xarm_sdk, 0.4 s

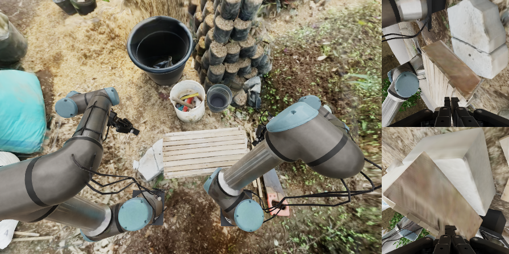R 314 -313 158, -58 75 -31, -57 -65 -50, 0. L 349 270 225, -38 -84 -38, 60 9 -79, 5. Camera 117 2 1096, 29 1 -96, 1 -100 0
right.set_servo_cartesian([314.2, -313.5, 158.2, -121.6, 53.9, 11.4])
right.set_gripper_position(5)
left.set_servo_cartesian([349.0, 270.4, 225.0, -115.9, 28.2, 142.9])
left.set_gripper_position(48)

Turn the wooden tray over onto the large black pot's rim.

right.set_servo_cartesian([314.1, -313.4, 158.2, -121.6, 53.9, 11.4])
right.set_gripper_position(1)
left.set_servo_cartesian([271.0, 217.6, 142.6, -106.9, 32.6, 143.3])
left.set_gripper_position(0)
